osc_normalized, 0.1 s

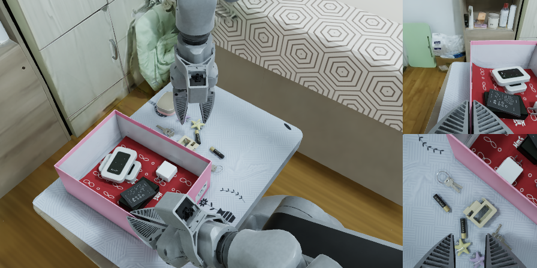R 572 -36 94, 2 1 -100, 74 67 3, 45. L 497 249 101, 85 6 -52, 7 -100 0, 4. Camera 191 442 787, 37 -50 -78, -80 -60 0

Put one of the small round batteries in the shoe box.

[0.002, -0.023, -0.037, -0.009, 0.004, 0.031, 0.23, 0.000, 0.000, 0.000, 0.000, 0.000, 0.000, 1.00]
